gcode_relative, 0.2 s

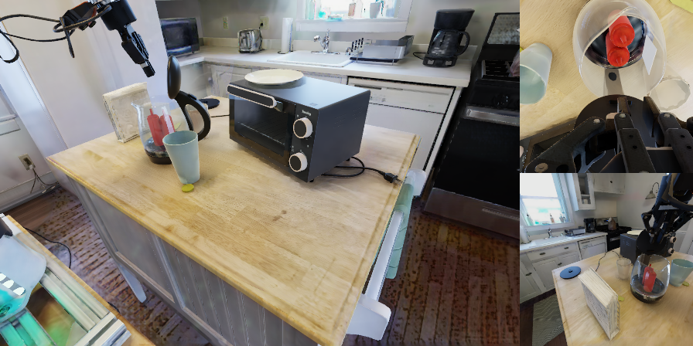R 491 96 260, 21 -18 -96, 71 71 3, 20. Camera 33 -565 399, 69 47 -55, 54 -84 -4

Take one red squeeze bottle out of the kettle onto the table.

G91 G1 X-5.7 Y5.7 Z-4.3 A0.4 B0.4 C0.0 S19.7
